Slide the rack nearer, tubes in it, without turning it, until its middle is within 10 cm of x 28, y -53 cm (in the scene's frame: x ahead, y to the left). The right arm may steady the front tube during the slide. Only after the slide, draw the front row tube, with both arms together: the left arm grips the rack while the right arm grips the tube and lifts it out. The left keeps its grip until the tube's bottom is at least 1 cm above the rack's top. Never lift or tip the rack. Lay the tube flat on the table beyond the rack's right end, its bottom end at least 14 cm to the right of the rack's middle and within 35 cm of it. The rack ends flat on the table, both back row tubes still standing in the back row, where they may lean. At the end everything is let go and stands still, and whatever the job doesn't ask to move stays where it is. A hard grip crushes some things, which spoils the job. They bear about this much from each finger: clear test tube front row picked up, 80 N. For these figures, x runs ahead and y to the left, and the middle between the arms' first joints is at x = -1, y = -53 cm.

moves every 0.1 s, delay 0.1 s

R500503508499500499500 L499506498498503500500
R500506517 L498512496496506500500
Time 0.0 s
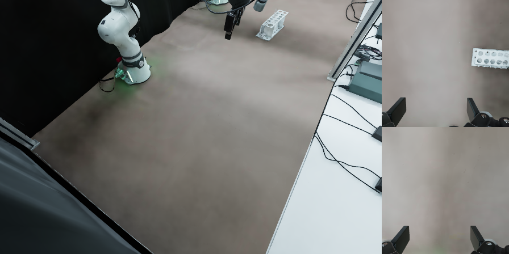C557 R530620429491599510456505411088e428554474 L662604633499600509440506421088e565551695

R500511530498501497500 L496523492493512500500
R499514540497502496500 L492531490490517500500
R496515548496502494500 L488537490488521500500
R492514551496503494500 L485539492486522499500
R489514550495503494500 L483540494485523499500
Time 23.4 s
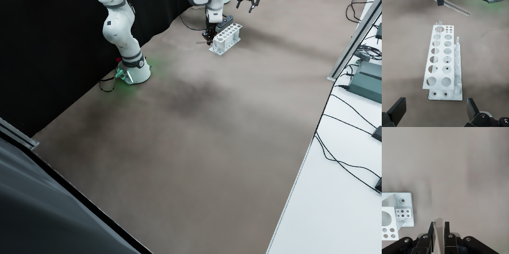C557 R513686512489599511433501426015e423552489 L568677580458574448423501564088e553550690

R504540484513498517490 L500503497
R504541484514499517490 L501503497
R504538486513499516490 L501503497
R504540487514499516490 L501503497
R503542487514498516490 L501503497
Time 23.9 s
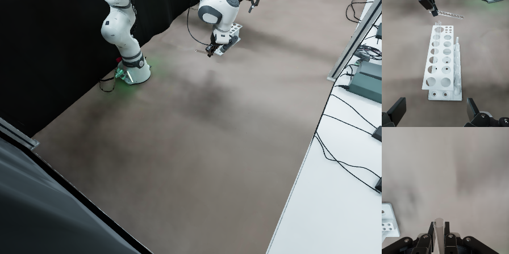C557 R513700503473593525433500426015e441559483 L568677580457574448423501564088e553550690

R503532493511498512490 L501503497
R503528499508499509490 L501502497
R502524504506499506490 L501502497
R500520507504499504490 L501501497
R499518507503499503490 L502500496
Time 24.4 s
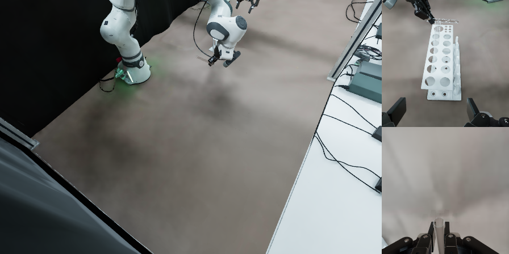C557 R514712499463587533433500426015e454568477 L568678580457574448423500564088e553551690

R500513506503499503490 L502499497
R501509505502499502490 L501499498
R502507505502499502490
R501505505
R500505505
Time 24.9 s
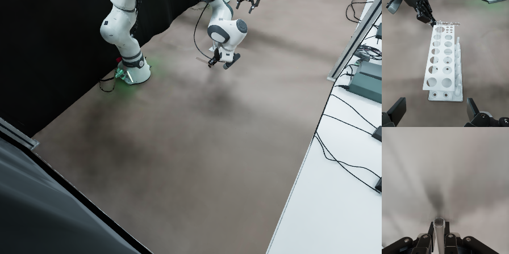C557 R514714499462586533433499426015e456570477 L568678579457574448423501564088e554551689

R500505505
R499504505502499502540
R499501504502499501540
R499498503502499501540
R499496502501499501540
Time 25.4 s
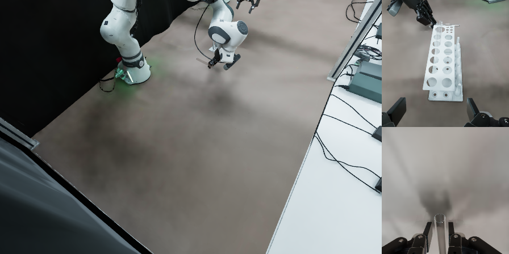C557 R514715500461586534434500425033e457571477 L568678579457574448423501564088e554551689

R500486500501500500540
R501478499500500500535
R501464498500500500522
R501451496500500500509
R499455496
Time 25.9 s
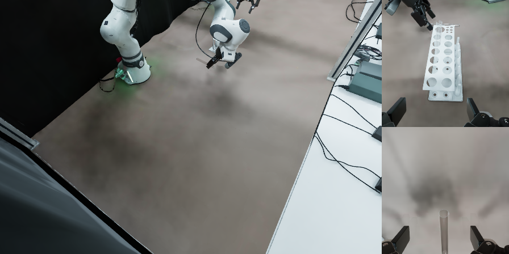C557 R516710500460585535435500424088e456570477 L568678579457574448423501564088e554551689

R498454495
R496459495
R496462495
R496469496
R496473496499503501500
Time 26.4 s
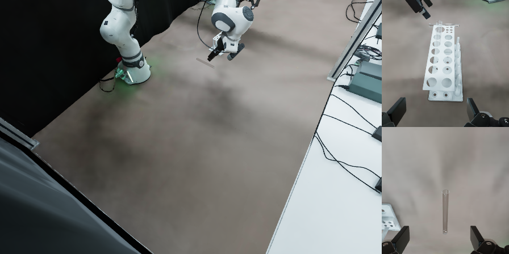C557 R517698500460585534436501423088e450565478 L568678579457574448423501564088e554551689

R496477496499503501500
R496479496499503501500
R496481497499503500500
R496482497498503500500
R496482497498503501500
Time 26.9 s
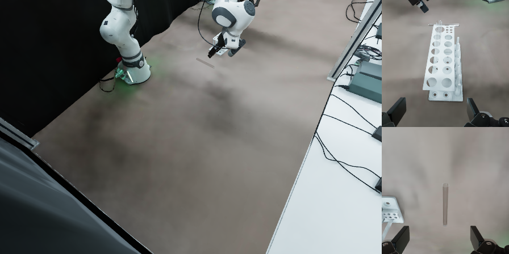C557 R517692499460585535436501423088e447563478 L568678579457574448423501564088e554551689

R496481497498503501500
R496482497498503501500
R496486497498503500500
R495489497498503500500
R494491497499503501500
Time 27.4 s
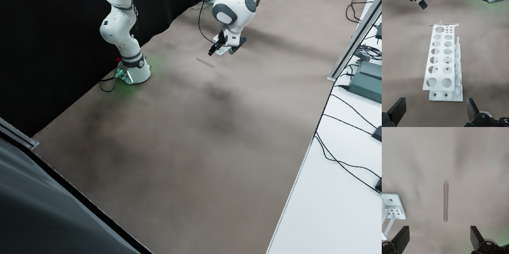C557 R518689499460585535436501423088e446562479 L568678579457574448423501564088e554551689

R494492497499503501500
R494492497499503501500
R495493497
R495494499
R496497500
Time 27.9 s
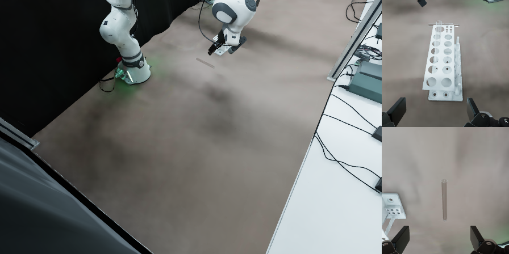C557 R517687498460585535434500425088e445562479 L568678579457574448423501564088e554551689

R496500501
R498501501
R500502501
R502502500
R502502500
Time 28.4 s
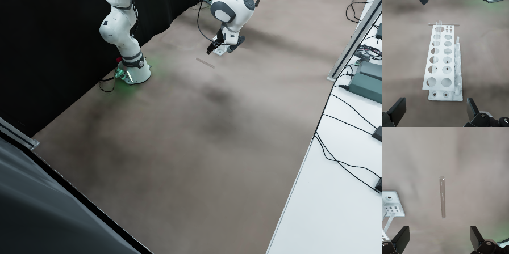C557 R516686498460585535434500425088e443561479 L568678579457574448423501564088e554551689

R503502500
R503502500
R503502500
R503502500
R502502500
R502501500
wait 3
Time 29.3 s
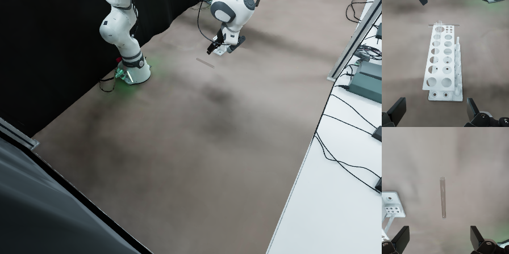C557 R516686498461585535434500425088e443561479 L568678579457574448423501564088e554551689

hold
hold
hold
hold
hold
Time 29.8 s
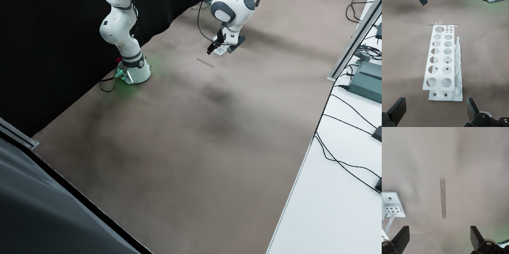C557 R516686498461585535434500425088e443561479 L568678579457574448423501564088e554551689

hold
hold
hold
hold
hold
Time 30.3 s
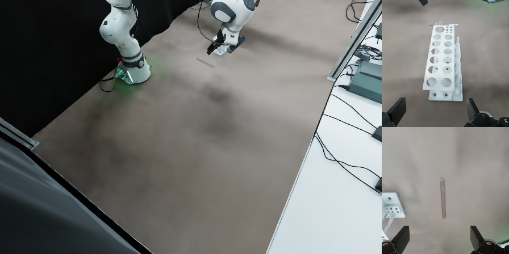C557 R516687498461585535434500425088e444561479 L568678579457574448423501564088e554551689

done
